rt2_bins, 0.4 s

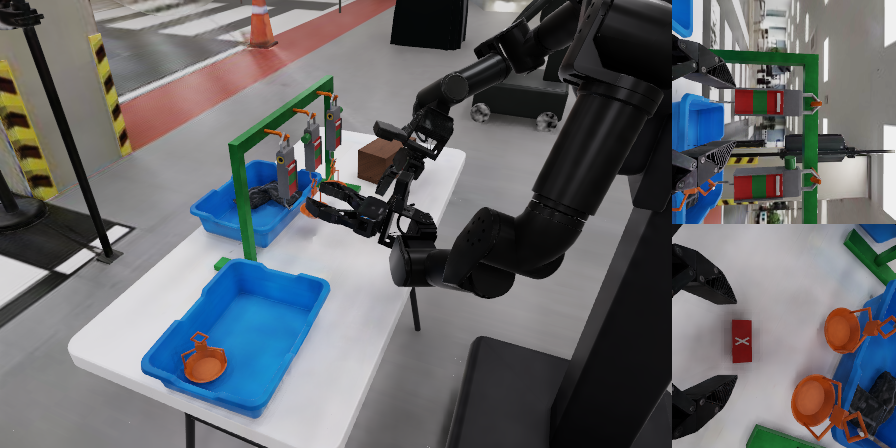R 420 -90 58, 41 24 -88, 49 -87 -1, 86. L 510 125 185, 98 0 19, 0 -100 1, 64. Camera 114 933 721, 32 -76 -57, -92 -39 0

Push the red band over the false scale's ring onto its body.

0 128 128 128 128 128 128 45 128 137 130 129 109 128 98
